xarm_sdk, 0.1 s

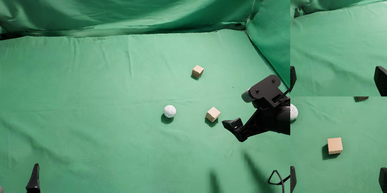R 282 -240 124, 58 22 -79, 47 -88 9, 100. L 170 321 131, 96 8 -28, 2 -98 -20, 100. Camera 25 33 594, 58 -4 -82, -7 -100 0
right.set_servo_cartesian([281.9, -239.9, 123.6, 173.2, -37.8, 32.2])
right.set_gripper_position(850)
left.set_servo_cartesian([170.4, 321.2, 131.4, -145.4, -69.8, -31.8])
left.set_gripper_position(850)

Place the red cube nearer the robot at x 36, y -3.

right.set_servo_cartesian([311.5, -227.9, 96.3, 176.6, -33.2, 35.2])
